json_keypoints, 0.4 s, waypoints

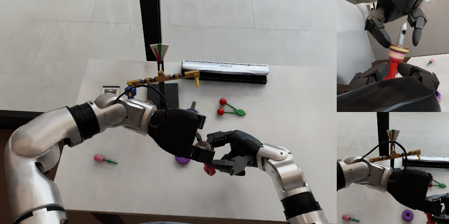R 231 -85 101, -41 91 10, 87 42 -26, 14, tips -12 68 123, -12 91 122, -48 37 56. L 250 -55 144, 11 -38 -92, -66 -72 22, 45, tips 25 59 123, 29 115 129, 51 42 48. Camera 0 -6 709, 50 1 -86, 1 -100 -1
{"right": {"points": [280.8, -193.8, 89.6, 216.2, -92.5, 105.8, 246.1, -77.9, 96.7], "thumb": [-12.1, 68.1, 123.4], "index": [-12.4, 91.4, 121.8], "middle": [-48.0, 36.6, 56.1]}, "left": {"points": [236.4, -8.8, 254.6, 228.2, -77.9, 151.5, 271.6, -31.2, 137.4], "thumb": [25.0, 59.2, 122.8], "index": [28.6, 114.8, 129.0], "middle": [50.9, 42.4, 47.7]}}

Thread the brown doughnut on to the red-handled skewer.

{"right": {"points": [264.3, -226.9, 116.5, 204.2, -123.8, 132.3, 221.5, -114.9, 127.5], "thumb": [-10.9, 77.5, 119.9], "index": [-10.5, 85.1, 119.6]}, "left": {"points": [242.2, -5.6, 249.4, 235.6, -72.1, 143.9, 280.1, -20.5, 131.4], "thumb": [24.8, 59.9, 122.7], "index": [28.8, 115.8, 129.1], "middle": [50.8, 42.4, 47.5]}}
